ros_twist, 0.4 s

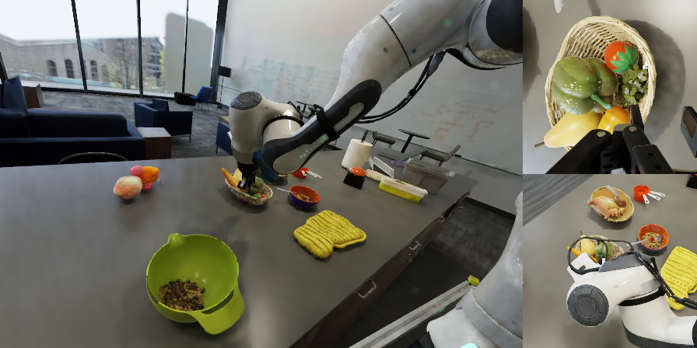R 581 267 132, 38 -35 -86, -65 56 -52, 37. Camera 25 572 476, 77 -47 -42, -43 -88 21

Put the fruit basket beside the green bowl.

twist: {linear: {x: 0.000, y: 0.000, z: 0.000}, angular: {x: 0.00, y: 0.00, z: 0.00}}
gripper: {position: 0.036}
